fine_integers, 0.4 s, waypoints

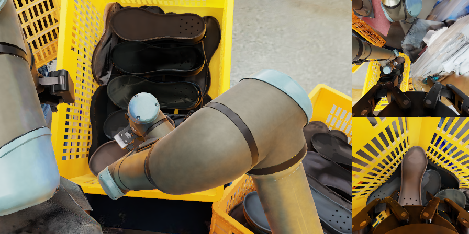R 639 16 449, 40 6 -91, 74 56 37, 88. L 276 163 1034, 43 18 -88, -10 98 15, 88. Camera -107 -24 1457, 63 -5 -78, -8 -100 0
63925,1557,44935,12872,24643,3510,8760,27627,16285,103421,-850,26778,2354,8756

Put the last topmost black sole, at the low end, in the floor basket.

66227,2372,39845,13856,24180,3868,8760,27625,16286,103423,-850,26777,2354,8760
